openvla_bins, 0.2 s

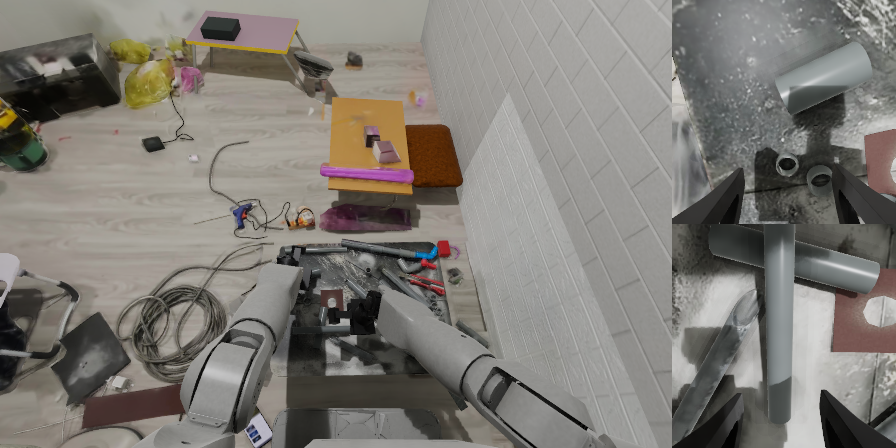R 51 312 1036, -32 50 80, -8 -86 50, 46. L -128 192 1111, 4 31 95, 99 12 -8, 54. Base. Camera 1132, 0 -50 -86

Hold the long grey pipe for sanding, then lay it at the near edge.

125 140 141 127 123 130 122 128 128 128 128 128 128 155 128 128 128
